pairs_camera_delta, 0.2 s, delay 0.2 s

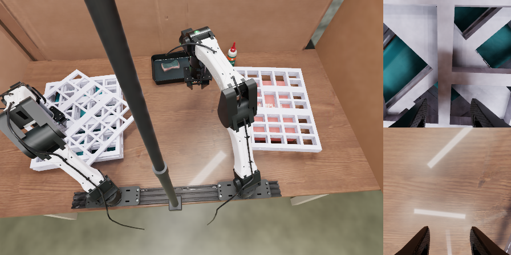R 21 -166 869, 1 42 91, 100 -8 3, 38. L -552 6 892, -4 44 90, 57 -72 38, 40. Camera 873, -1 -47 -88

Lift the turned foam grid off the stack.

R: grip=+1 | L: position x=-1 y=-1 z=+0 rotation rx=+0.1 ry=-0.1 rz=+0.1 grip=-40
